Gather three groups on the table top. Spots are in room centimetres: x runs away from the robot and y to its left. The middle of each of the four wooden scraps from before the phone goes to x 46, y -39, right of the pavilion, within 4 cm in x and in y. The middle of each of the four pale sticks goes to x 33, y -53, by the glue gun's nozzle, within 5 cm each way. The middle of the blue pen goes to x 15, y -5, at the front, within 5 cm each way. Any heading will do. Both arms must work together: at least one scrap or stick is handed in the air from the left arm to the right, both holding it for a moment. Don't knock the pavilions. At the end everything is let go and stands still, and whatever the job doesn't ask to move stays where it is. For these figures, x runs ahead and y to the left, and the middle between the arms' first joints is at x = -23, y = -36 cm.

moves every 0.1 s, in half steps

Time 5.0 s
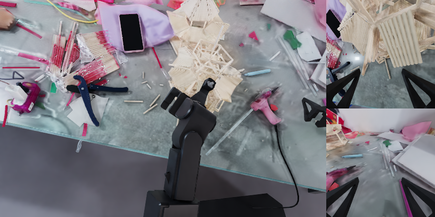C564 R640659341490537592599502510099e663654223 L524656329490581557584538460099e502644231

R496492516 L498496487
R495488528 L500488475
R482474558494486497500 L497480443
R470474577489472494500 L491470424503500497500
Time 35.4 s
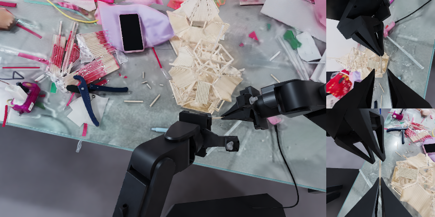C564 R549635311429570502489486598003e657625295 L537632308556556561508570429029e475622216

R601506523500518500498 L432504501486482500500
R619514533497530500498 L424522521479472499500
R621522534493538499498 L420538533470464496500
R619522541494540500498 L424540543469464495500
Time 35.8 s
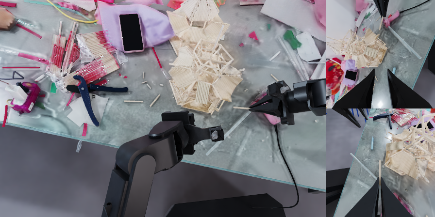C564 R569637319432572514509489599003e673627289 L527635309548563561521560423029e473619214

R615520546497540500498 L428536545469464492500
R615524557496544499498 L425536547470464490500
R611526558494544500498 L427540543472464489500
R610528565496542499498 L427542543470464488500
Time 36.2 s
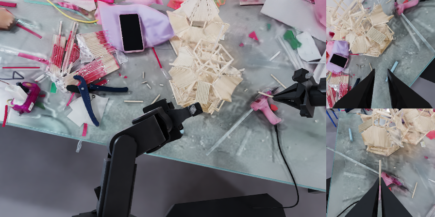C564 R593642332439572533541493591003e688628279 L515642317540572557546538420029e472618220

R608532570496542499498 L431540542472464486500
R611540578493546499498e528506463 L430540546473464485500
R614546581490546499498e520508469 L435540546474464480500
R611552581490546499498 L437548550476464482500
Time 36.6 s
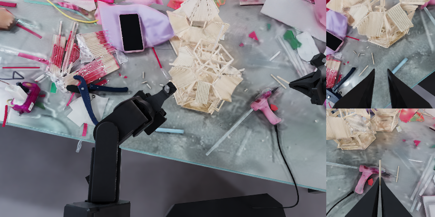C564 R612647347450573547566497575003e693629273 L503648324535577553568518429029e472617225

R613552582491546497498 L450554551477464478500
R578572569493534499498 L472564551481472479500
R547590558494522497498 L483568548486478483500
R516590538491512497498 L498562540490486490500
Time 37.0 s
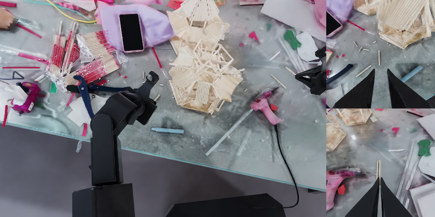C564 R625659361460574555580499560003e692629273 L498658333535579551580503440029e476621232

R493578521493504499498 L503554531494492494500
R492556511 L506536523497496497500
R500542508 L504526516
R506530506 L503514511
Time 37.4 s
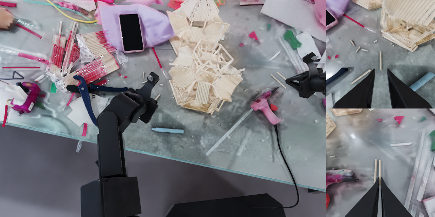C564 R624669363460575553581500559003e689631274 L499665336535579551581501442029e478623236

R503526503 L500508508
R499516501 L499506507
R500510500 L500504508
R500506500 L499504507
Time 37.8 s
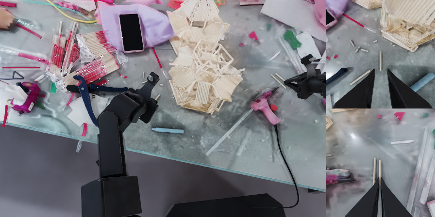C564 R624670363461575553581501559003e688631274 L499665336535579551581501442029e478623236

R500506500 L499504507
R500504500 L501504504
R500504500 L501504501
R500504500
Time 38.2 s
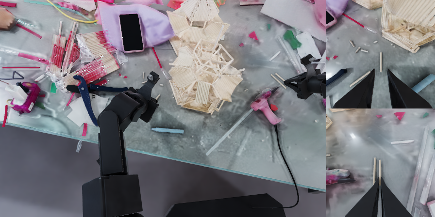C564 R624671363461575553581500559003e688631274 L500665337535579551582500442029e479623237

hold
hold
hold
hold
R500500500500500500514 L504512504
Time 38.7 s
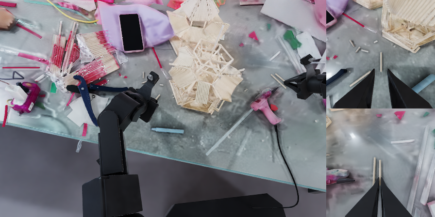C564 R624671364461575553581500559004e688631274 L499666337535579551582501442029e479623237

R500500500500500500509 L509524511
R500500500500500500507 L511526508
L507522504
L500518500
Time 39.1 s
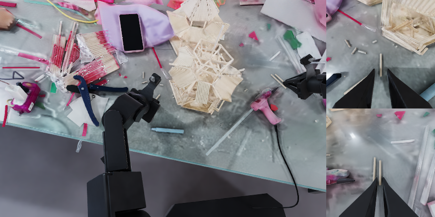C564 R624671364461575553581500559012e688631274 L501670339535579551582501442029e480624239

L499514499
L501512499
L501512499
L501510499
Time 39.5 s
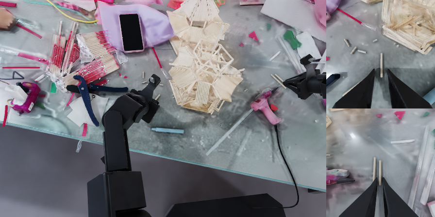C564 R624671364461575553581500559012e688631274 L501671339535579551582501442029e481625239

L501510499
L503510497
L501510496
L501510496
L501510496
L501510496499500499471
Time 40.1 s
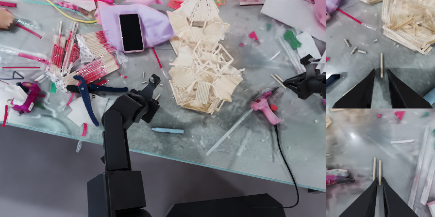C564 R624671364461575553581500559012e688631274 L501671339536578551581501442022e481625239

L503510497499500499471
L499510496497498500486
L500510494
L501510493
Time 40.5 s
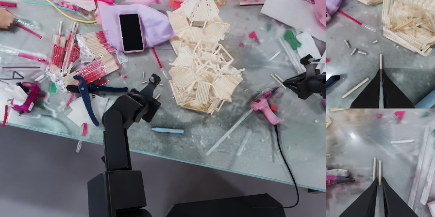C564 R624671364461575553581500559012e688631274 L501671339536578552582501442003e481625240

L500506494
R501484499 L500492494
R503466497 L499478493
R508432486 L489454483
R514398477 L477432472
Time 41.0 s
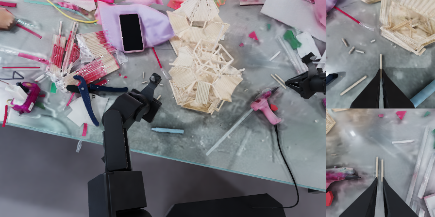C564 R624665361462577551581501559012e689631274 L502669337537580548582497442003e480624238

R491392455510486501524 L468408458509506506498
R457404433510474501524 L464390448513510513498
R417430416510464504514 L497398443521524521498
R402454409510458501500 L532412442527536524498
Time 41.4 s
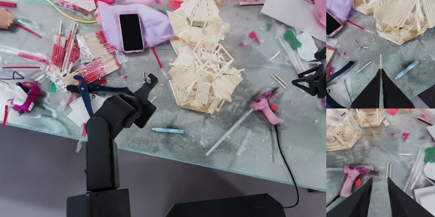C564 R616649351454575549570496572034e692629273 L498654327535579550576507435003e473619228

R399470406506456500500 L556432443527538524498
R393464409506456503500 L559438449529538525498
R392460413507458504500 L567442457531540522498
R392456416507458504500e456512522 L569442461533538521498
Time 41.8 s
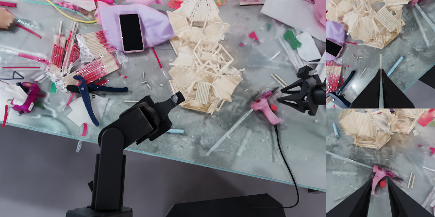C564 R597646334444575535546494588034e687630276 L509646319536575555554531422003e472618221

R390450426509458506500 L573446463533538518498
R386448430509458508500 L579450465533540515498
R389454433509458506500 L580452470534538511498
R388456437507458504500 L586456472534538508498
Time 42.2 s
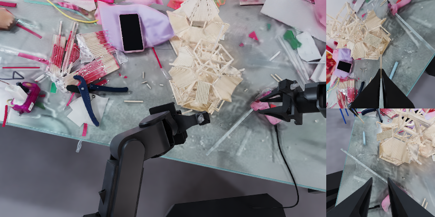C564 R575638320434572520519490598034e675631283 L522640314542568560529552420003e473620218

R393460446506460506500 L585462471531534505498
R402468457504464504500 L575462475530530504498
R425482468501474501500 L562466477524526501498
R436486477501480501500 L552470478520522503498
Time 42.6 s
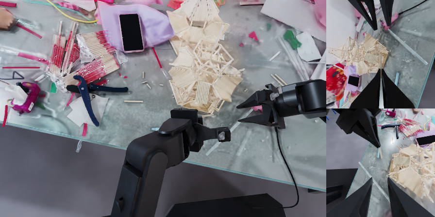C564 R557632312429570507496486599034e662628292 L533636311551559562513566426003e477624218

R457492481500484500500e469476529 L538476481514516503498
R470494488500490500500e482478524 L532480481511514500498
R490498499 L522488486507508501498
L518490484503506500498
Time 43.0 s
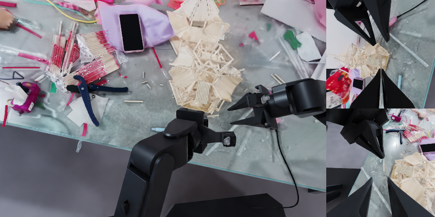C564 R552631310428570503490485598034e658625295 L536634311553557563509570429003e477625218

L518488487503506497498
L515490487504504499498
L515490487
L515490487503506500498
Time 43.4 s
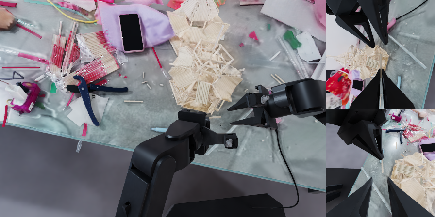C564 R552631310428570503490485598034e658625295 L537634310554557562508570429003e478625217

L507490493
L503494497
L501494499
hold
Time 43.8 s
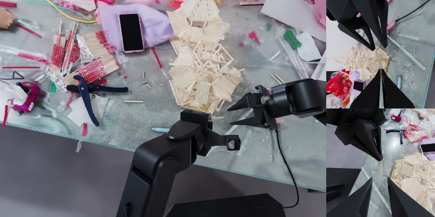C564 R552631310428570503490486598034e657625295 L538633309555556562507571430003e478625217

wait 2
R484508502
R469514503
R460516503
R463512503
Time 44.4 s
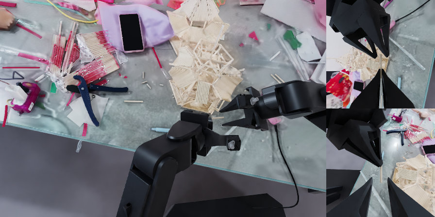C564 R546634310428569502489486599034e654626296 L538633309555556562507571430003e478625217

R482506507
R494502506
hold
hold
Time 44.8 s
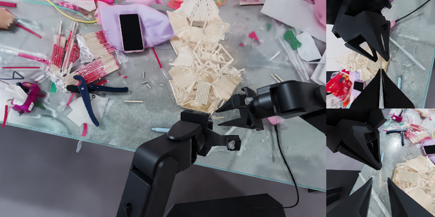C564 R545634310428569502490487599034e652626296 L538633309555556562507571430003e478625217

R500498503501500499466
R500498503501500499466
R499498501500500500481
hold
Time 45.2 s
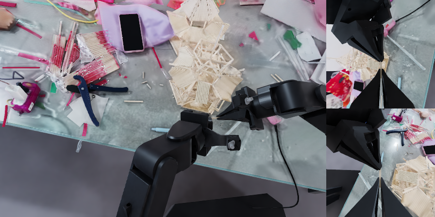C564 R544634310428570502489486598003e652625296 L538633309555556562507571430003e478625217

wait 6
L500500500500500500520
L500500500500500500520
L500500500500500500515
hold
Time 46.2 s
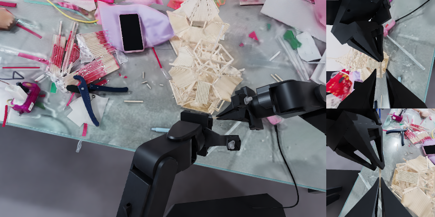C564 R544634310428570502489487599003e651625296 L538633309555556562507571430022e478625217

hold
hold
hold
R520498503 L487496496500500500516
R538498504 L476492490500500500516
